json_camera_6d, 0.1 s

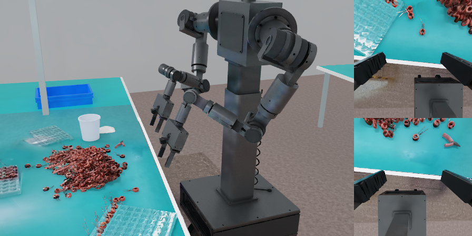R -120 46 2037, -37 91 20, -33 -33 89, 96. L -57 182 1666, -37 91 20, -32 -33 89, 96. Base. Camera 901, 0 -94 -34
{"right": {"position": [-0.120, 0.046, 2.037], "rotation": [-0.870, -0.261, -0.418, -0.327, -0.328, 0.886], "gripper": 0.096}, "left": {"position": [-0.057, 0.182, 1.666], "rotation": [-0.869, -0.266, -0.416, -0.325, -0.327, 0.887], "gripper": 0.096}, "base": [0.000, 0.000, 0.000]}

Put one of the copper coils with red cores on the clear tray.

{"right": {"position": [-0.120, 0.046, 2.037], "rotation": [-0.870, -0.262, -0.418, -0.327, -0.328, 0.886], "gripper": 0.096}, "left": {"position": [-0.057, 0.182, 1.666], "rotation": [-0.870, -0.266, -0.415, -0.324, -0.326, 0.888], "gripper": 0.095}, "base": [0.010, 0.000, 0.000]}
